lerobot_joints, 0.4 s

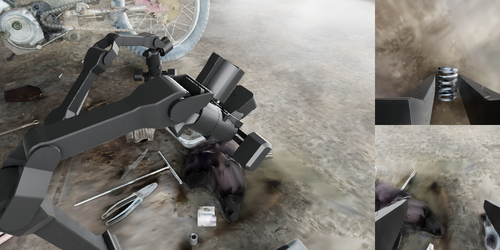R joints 1 71 75 -45 0 1, 356 -241 279, 75 2 -67, 2 -100 -1, 86. L joints 24 143 125 -63 -6 -35, 467 480 16, 10 15 -98, 86 -51 1, 26. Camera 18 -579 673, 40 69 -61, 87 -50 0
{"right_j1.pos": 1.5, "right_j2.pos": 71.3, "right_j3.pos": 74.6, "right_j4.pos": -45.0, "right_j5.pos": -0.3, "right_j6.pos": 0.8, "right_grip.pos": 100, "left_j1.pos": 23.9, "left_j2.pos": 143.1, "left_j3.pos": 124.5, "left_j4.pos": -62.7, "left_j5.pos": -5.8, "left_j6.pos": -34.6, "left_grip.pos": 30}

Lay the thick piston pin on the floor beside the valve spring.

{"right_j1.pos": 1.5, "right_j2.pos": 71.3, "right_j3.pos": 74.6, "right_j4.pos": -45.0, "right_j5.pos": -0.3, "right_j6.pos": 0.8, "right_grip.pos": 100, "left_j1.pos": 23.4, "left_j2.pos": 142.6, "left_j3.pos": 126.0, "left_j4.pos": -64.9, "left_j5.pos": -6.1, "left_j6.pos": -34.9, "left_grip.pos": 34}
